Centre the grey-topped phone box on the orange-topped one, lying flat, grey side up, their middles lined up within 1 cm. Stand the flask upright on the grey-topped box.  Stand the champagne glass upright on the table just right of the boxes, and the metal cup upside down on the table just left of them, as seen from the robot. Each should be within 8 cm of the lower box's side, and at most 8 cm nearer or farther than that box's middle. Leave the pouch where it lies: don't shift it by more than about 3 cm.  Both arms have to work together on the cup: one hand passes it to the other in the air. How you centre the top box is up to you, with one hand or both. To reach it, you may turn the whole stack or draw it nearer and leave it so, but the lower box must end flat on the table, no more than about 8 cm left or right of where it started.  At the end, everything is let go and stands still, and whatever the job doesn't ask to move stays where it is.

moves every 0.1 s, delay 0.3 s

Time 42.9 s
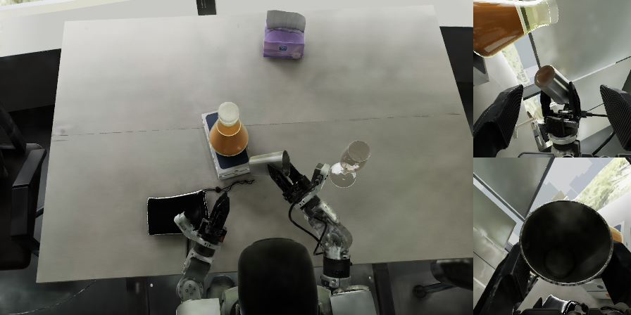C569 R517725336437473573536572559058e552748259 L490731317538465585509409459074e477748233

R487489490504493507490e495500500 L511496496500504491500e504499498
R489491493503495504490e499500501 L508496497500503495500e500500499
R488490491504494506490 L508496498501503494500
R485489489505493508490 L509496497501503493500
R486490491504494507490e494500500 L509497497500503494500e501500499
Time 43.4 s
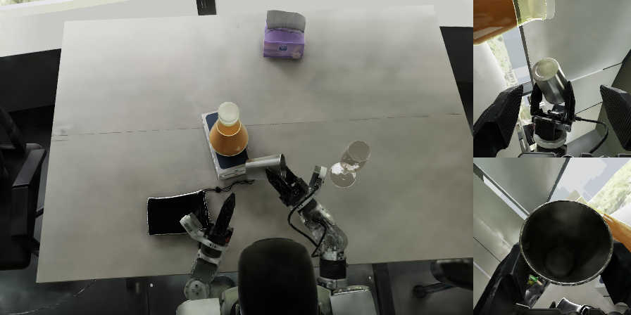C569 R515723333436465568527573563058e550749258 L493730317536460585497409458074e478748232

R488491493503495504490e499500501 L507497497500502495500e500500499
R489491493503495505490 L507497498500502495500
R488490491504494507490 L508496498500502494500
R488490491504494507490 L509496497501503494500
R487490490504494507490 L508497497500503495500
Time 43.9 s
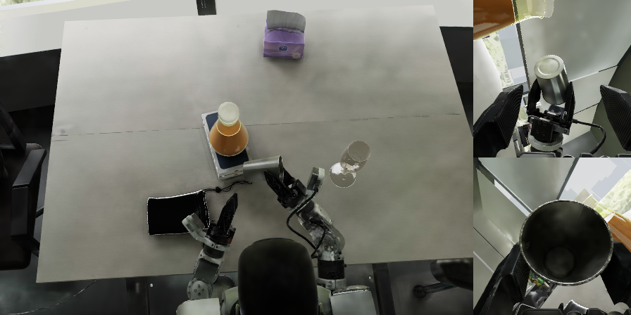C569 R514722332436459565521572566058e550749258 L493730316534459584493409458074e478747232

R488491491503495505490e499500501 L506498498500503496500e502500500
R488490491503494506490 L506498498500502497500
R488490491504494506490 L506498498500502497500
R489491492503495505490 L506498498500502497500
R490491494503496503490 L506498498500502498500
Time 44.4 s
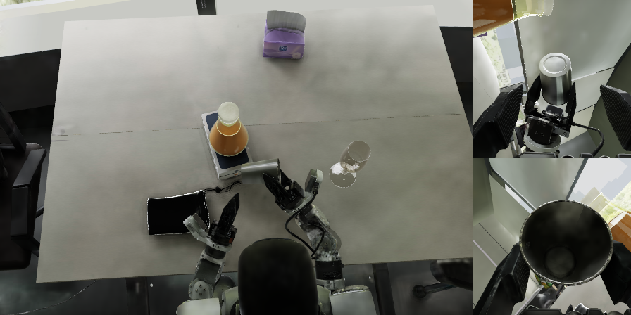C569 R512721330436453561514572569058e550749257 L494730316534458584491410458074e478747232

R490492495502496502490 L506498498500502498500
R491492495502496502490 L506498498500502498500
R491492495502497502490 L506498498500502498500
R491493495502497502490 L506498498500502498500
R490493495503497502490 L505498498
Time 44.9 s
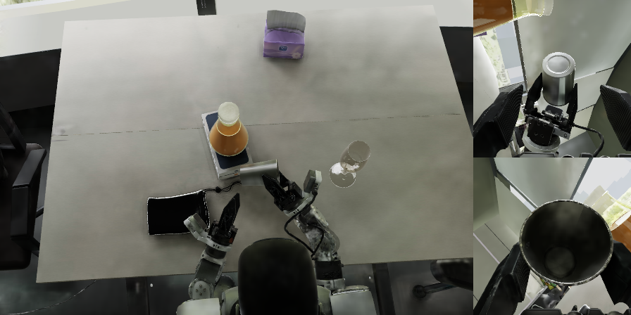C569 R512720329437451560510571570058e550749257 L494730316534457584490410458074e478747232

R490493495503497502490 L503498499
R490493495502497502490 L502498499
R491493495502496501490 L501499500
R491493495502496501490
R491493495502496501490
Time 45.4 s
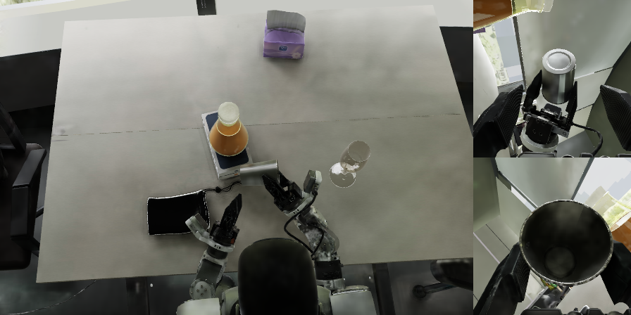C569 R512720329437450560510571570058e550749257 L496729316535457584489410458074e479747232

R491492495502497502490
R491492495502497502490
R491492495502497502490 L504497509501502500500
R491492495502497502490 L508494517501504500500
R491492495502497502490 L512491525500505500500
R493494496502497501490 L513491528499504500500
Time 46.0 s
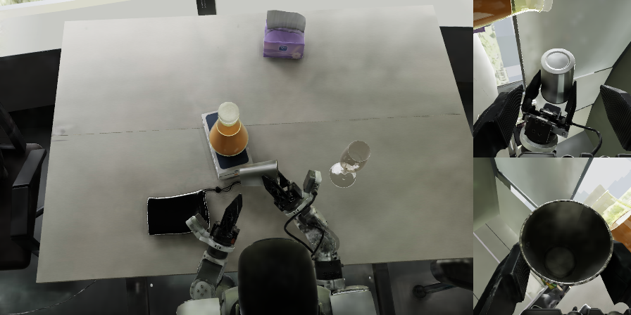C569 R512721329436451559510571570058e550749257 L496729316535457583489410458074e479748234

R494494497502498501490 L511492526
R494494497502498501490 L509494521
R494494497502498501490 L506497515
R494494497502498501490 L504497512
R494495497502498501490 L503499508499500501460
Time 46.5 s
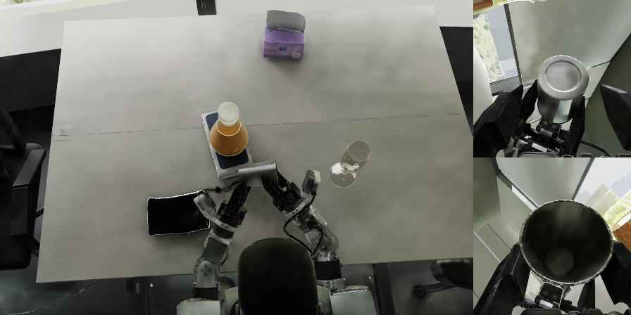C569 R511720329436450559509571570058e550749257 L502724327540455580486411457074e479751245

R495496497 L502499504499500501460
R497498498 L501500502500500500460
R497496497 L501502502499500500460
R497496497 L501502502499500500460
R497496497 L501502502499500501460
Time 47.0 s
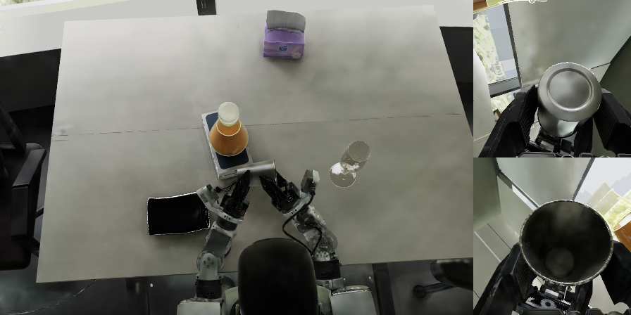C569 R510720329436450559509571570058e550749258 L503722330539455580486411457049e480751248

R497496497502498501526 L501502502
R497496497502498501526 L501502502
R497497498501498501521 L501502502
R498499499
R498499499
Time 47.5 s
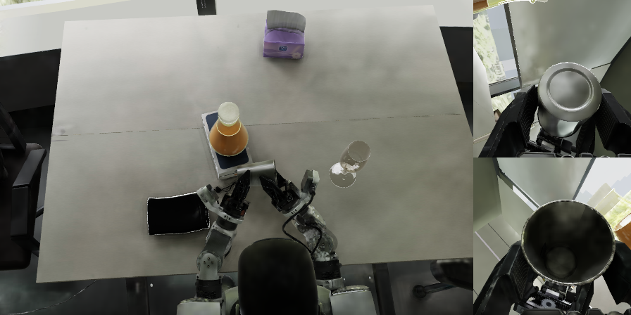C569 R510719328436449558508570571069e550749258 L503722330539456581486410458049e480751248

R498499499
R498500499
R509501497
R521503494
R532507492500501498500 L496501502499499503490
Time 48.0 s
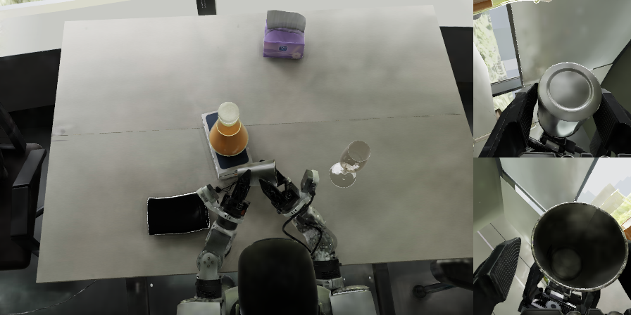C569 R510719328436449557507570571081e551749257 L503723330540457581487410458049e480751248

R538509493500502497500 L491503503499499506490
R534508494500503496500 L490504504499499507490
R531513496500505492492 L482504507498498512490
R530519499501509487492 L474507511497497516490
R531524501501511482488 L469509512496497520490
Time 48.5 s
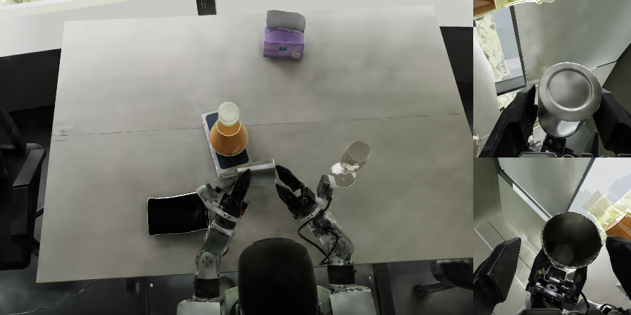C569 R522722325435451558511570571081e557748253 L502724331542460581493409459049e477751250

R531526502501512480492 L467509513496497520490
R531527502500512480490 L466511514495496520490
R531527503500513480493 L464511515496495520490
R532527503500513480491 L464511514496496520490
R533527503501513480494 L463511515496495521490
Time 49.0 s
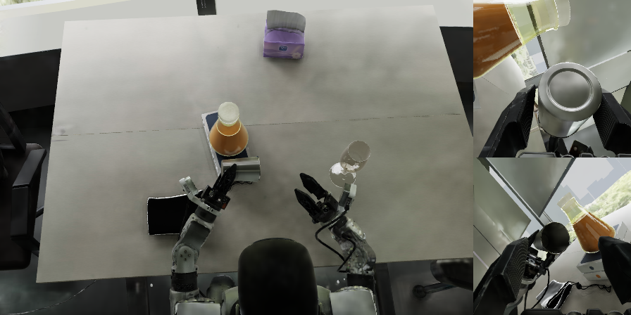C569 R533730324433465566533565569066e564746249 L492727335549475584518409463049e467749253

R533525504501513480494 L463510515496495521490
R533523505500513479500 L463510515496494521490
R534521506500513479500 L465510515496494522490
R534520507500514479500 L467509516497494522490
R535519507500514479500 L471509516497495522490
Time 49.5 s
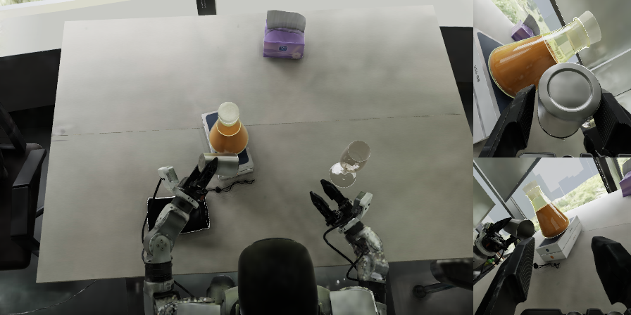C569 R546741325439484577563549560053e568744244 L479732342551499586550419469049e454742258

R535518507500514479500 L475510516496495522490
R535518507500513479500 L478509516496495522490
R535518507500513479500 L480508517496494523490
R535517507499513479500 L480507517497494523490
R535516507500513479500 L480507517497494523490
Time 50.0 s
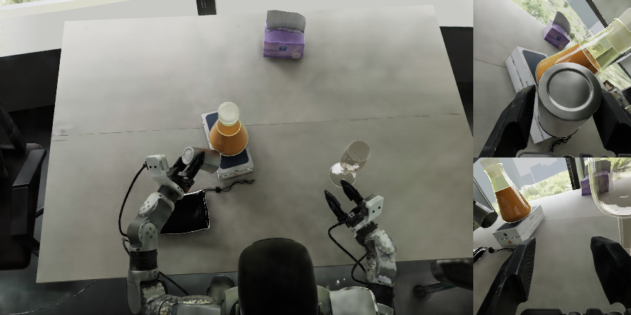C569 R557748328449498586582530549053e570743243 L471737347546518587572436475049e448737263

R530512505500511483500 L479507517497494523490
R525510504500509487500 L479507517497494524490
R517505502500506492500 L478506517497493524490
R512503501500504495500 L478506517497493523490
R509500500500502497500 L478505517498494523490
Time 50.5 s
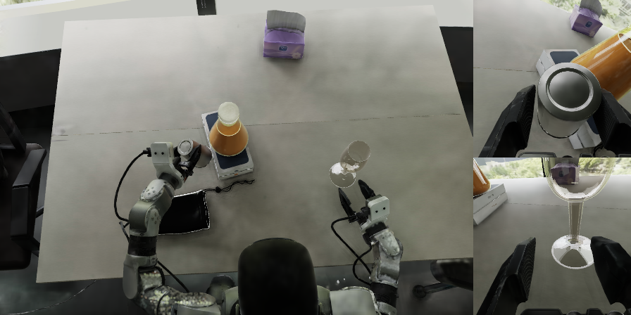C569 R568755331465510593594506535053e571743244 L468742355532538587592465481049e447731271

R508500499 L477505517498494522490
R507500499 L481509512499494516490
R507500499 L486511508500495509490
R507500499 L491510505502496504490
R507500499 L491502505503497502490
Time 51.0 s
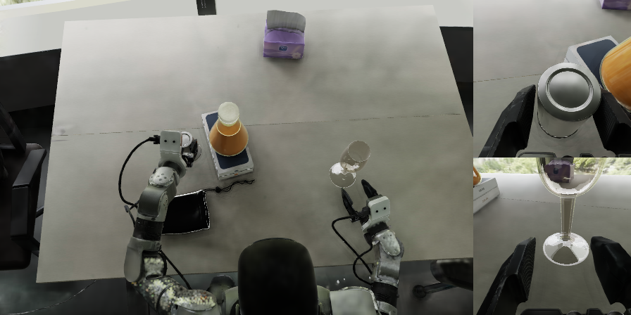C569 R569755331466511594594503533053e571743244 L464747361515550585599495485049e449728277

R507500499 L491500505503497501490
R507500499 L492498505503497500490
R506501499 L493499505503497500490
R504501500 L492496504503497500490
R502501500 L492498503502497500490
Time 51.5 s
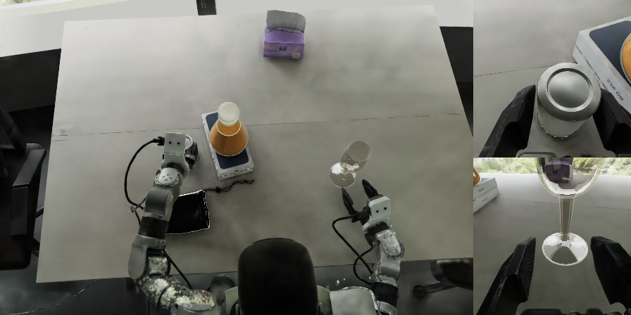C569 R570755331467511594594502533053e571743244 L464753361513552585599499486049e450729278

L493501502501497500490
L494503501501497501490
L493503500500497501490
L492503500500497501490
L492503499499497500490
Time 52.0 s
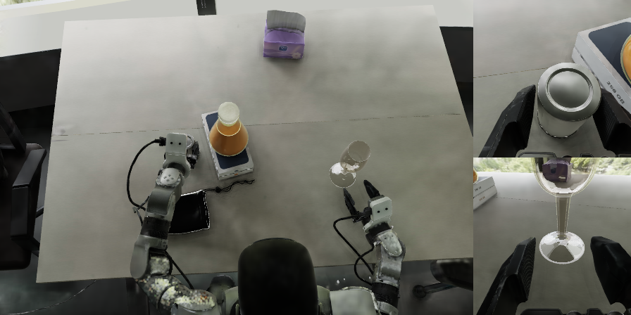C569 R571755331468511594595502532053e571742244 L465753362513550586599499486049e451730278

L492503499499497500490
L491503499498497500490
L491503499498497500490
L491503498498497500490
L491503498499497500490
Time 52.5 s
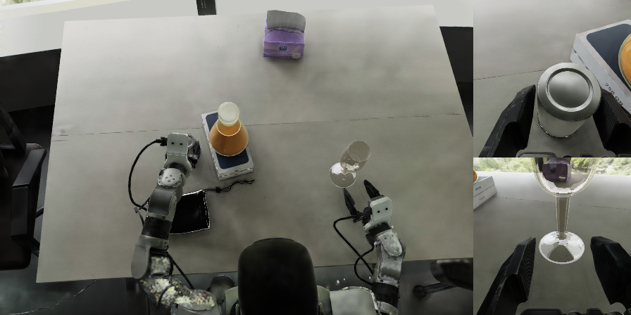C569 R571755331468512594595502532053e571742244 L465753362513548587599499486049e451730278

L491503499499497500490
L491503499499497500490
L491503498498497501490
L491503499498497501490
L491503499498497501490
L491503498498497500490
L491503498498497500490
L491503499498497500490
R498501509 L493504499498497500490
R495503518 L496506499498497500490
R491505526 L495506499499497501490
R489508529 L494506499498497501490
R490509525 L493506498498498501528
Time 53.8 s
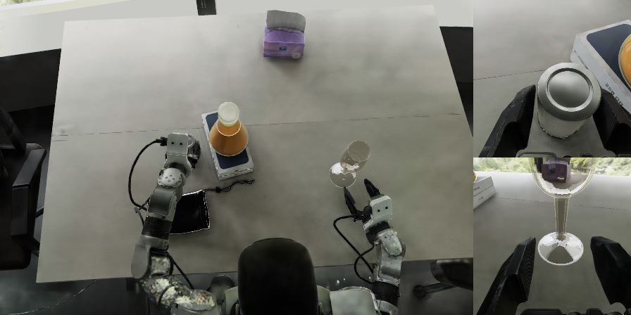C569 R571755334468511594595501532053e571743247 L466753362513548587599499486049e452730278

R491508520 L493506498497498500528
R492506514 L492504498498497500523
R492504512 L491494503502497500505
R494503507499500500460 L491492503502497500500
R495501504500499500460 L492492504503497500500
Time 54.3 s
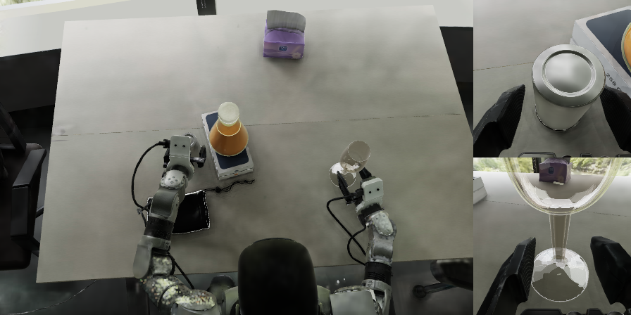C569 R568757344468512594595501532053e570744256 L466757361513552585599499486074e452731278

R495500502500499501462 L492492504503497500500
R496499501500499501481 L492491504503497500500
R496499501500499501487 L491491504502497500500
R496499501500499501487 L491491504502497500500
R496499501500499501487 L491491504502497500500
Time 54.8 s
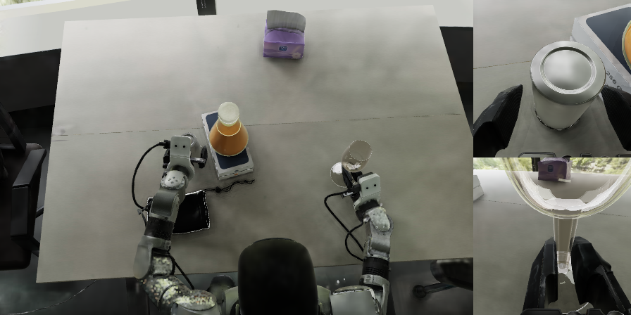C569 R567758345469513594595501531015e570744258 L467757361513552585599499486075e452731278

R496489501 L490485494503497500500
R496480501 L489479485503497500500
R497476501 L493476477503498499500
R497477502 L497476480503499498500
R499482502 L496477483503499499500
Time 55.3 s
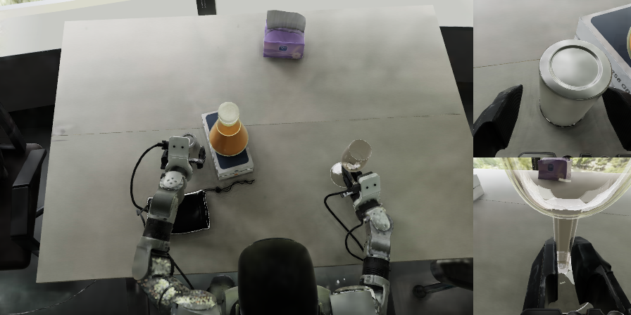C569 R567757345468515594595502532015e570744257 L464756358510552585599500488075e451731276

R499485502 L496480487
R499487502 L496485491
R500490501 L495487493
R500493501 L494489493
R500494501 L493489493
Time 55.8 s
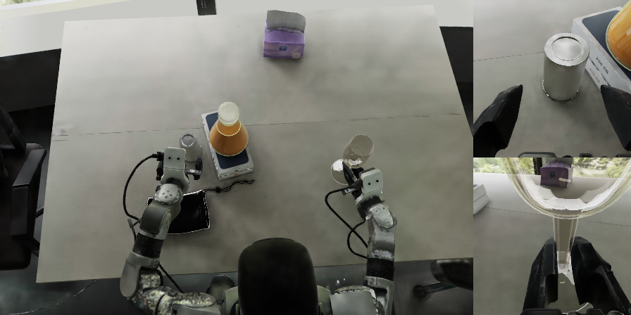C569 R566751345468514594595502532015e572743257 L464750351511551585599500487075e446731269

R500494502 L494489494
R500494502 L494489494
R500494502 L493490494
R500494502 L494492496
R500494502 L494493499
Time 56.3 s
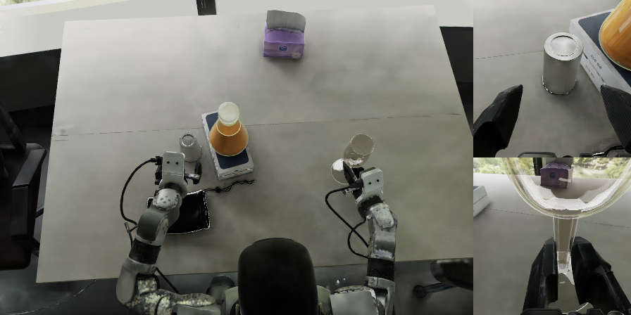C569 R566751345468514594595502532015e572743257 L464748347511551585599500487075e444731267

R499495502 L494494500
R499496501 L494495501
R499496501 L494495501
R499496501 L493496501
R499496501 L493496501
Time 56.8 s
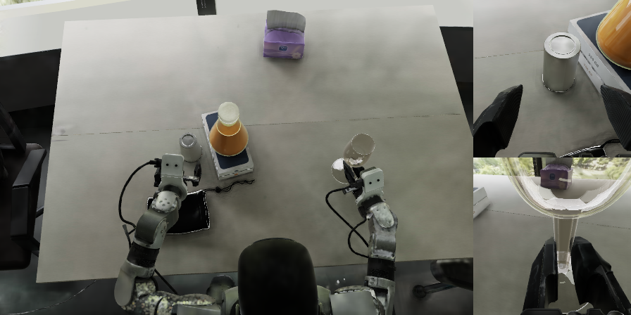C569 R566750346468514594595502532015e572743257 L464747346512550586599499487075e444730265

R499497501 L493495501
R499497501 L493495501
R499497501 L493496501
R500497501 L494496501
R500497501 L494496501
R499497501 L494496501
R499497501 L494496501
R489497504 L494496501
R478497507 L494496501
R465498510501498500490 L496497500
R459499511 L498499500
R461498510
R460499510501498499490
R458499511501497499490
R457498511501497499490
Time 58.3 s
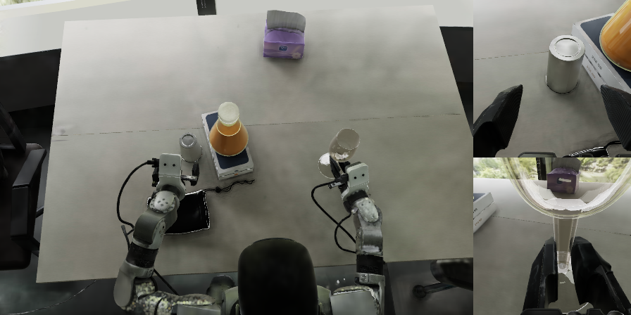C569 R555749350468512594595503532015e567745260 L463746346510550586599500488075e444730265

R457500510
R456501510500498499490
R456500510501497499490
R456500511501497499490
R455499511501497499490
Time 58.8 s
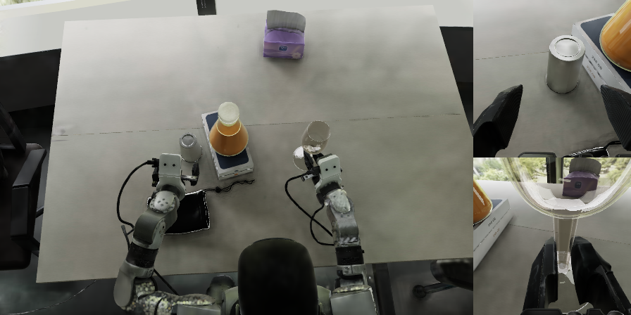C569 R538749355466511593594503534015e560746266 L463746346510550586599500488075e444730265

R455497510501497499490
R458503509501497499490
R460507509502497499490
R473513506502497499490
R485515503502497499490
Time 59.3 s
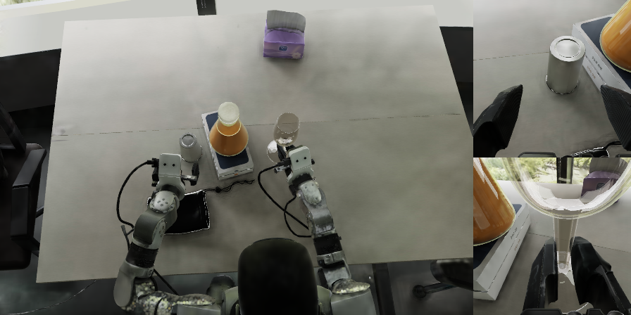C569 R523749359464512593593503536015e553745272 L462746346510550586599500489075e444730265

R493512501503498499490
R493507501503498499490
R494503501502498499490
R495503500
R494502500
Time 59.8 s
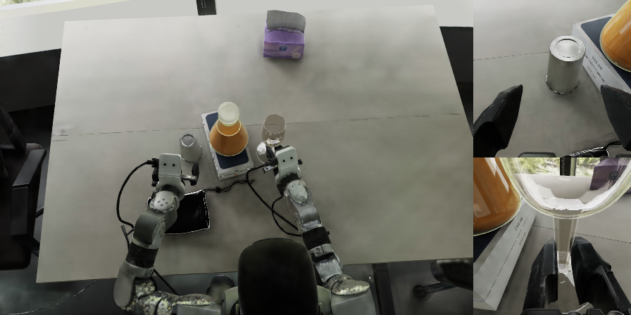C569 R519758362465514593594502535015e549744275 L462746346510550586599499489075e444730265

R494501499
R493501499499498499537
R493501498499498499537
R493501498500498499529
R492498499501498500509
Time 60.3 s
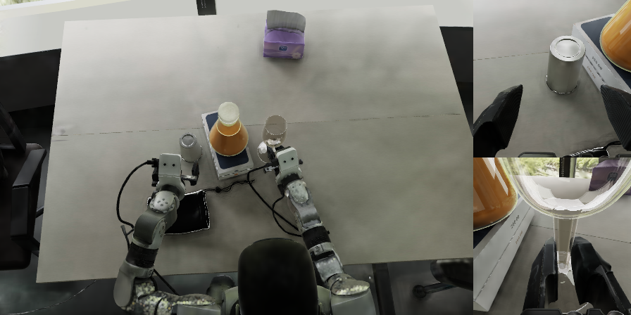C569 R519758362465512593593501535022e549744276 L462746346510550586599500489075e444730265

R492499499
R492499498
R492498498
R496496490
R500495482
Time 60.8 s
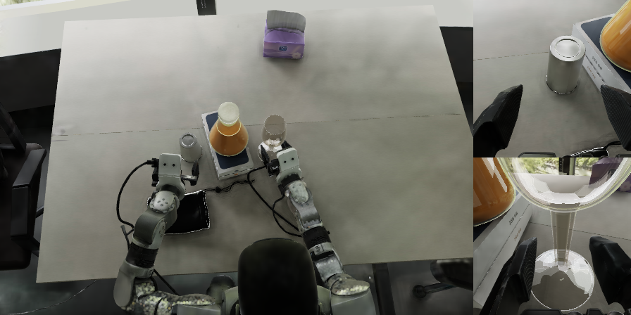C569 R519759362465513593594501535050e549744275 L462746346510550586599500489075e444730265

R503491471
R503487468501497499500
R500486474501497500500
R498477477502497500519
R500472474501497501519
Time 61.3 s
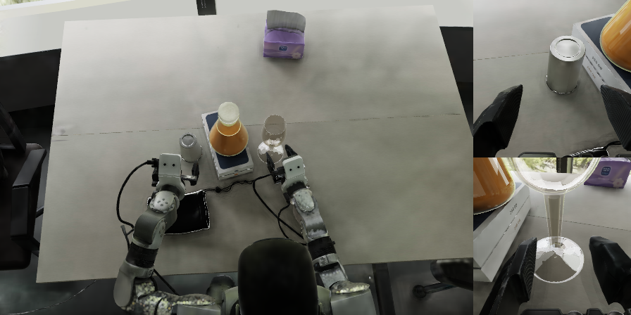C569 R524759354466513593594501534050e552747268 L462746346510550586599499489075e444730265

R499470477501497500523
R496473484500497501514
R494484492500498501508
R494495495
R495501497
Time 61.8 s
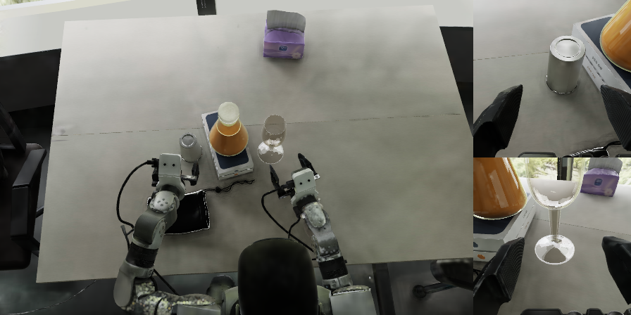C569 R527748345464511593593500536081e556748259 L462746346510550586599499489075e444730265

R495502498
R495501498
R495501498
R495501498
R495501498
R495501498
R495501498
R495501498
R495501498
R495501498
R495501498
R497501498
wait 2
